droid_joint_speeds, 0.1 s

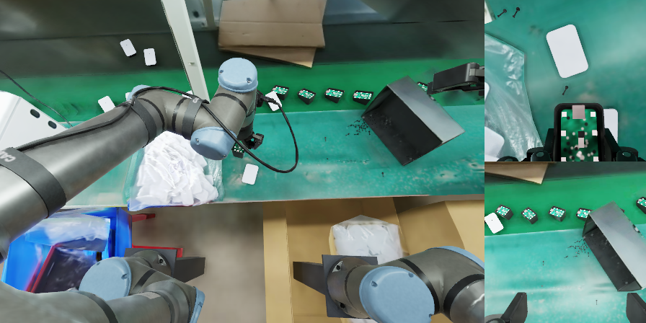R joints -73 -53 -112 -79 83 16, 366 -370 417, 46 -1 -89, -2 -100 0, 87. L joints -109 -94 -119 -58 91 -4, 388 33 114, 0 1 -100, -26 -97 -1, 42. Camera 75 1 765, 37 3 -93, 3 -100 -2

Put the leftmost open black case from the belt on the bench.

[0.00, 0.00, 0.00, 0.00, 0.00, 0.00, 0.00, -0.41, -0.43, 0.35, 0.08, -0.04, -0.19, 0.98]
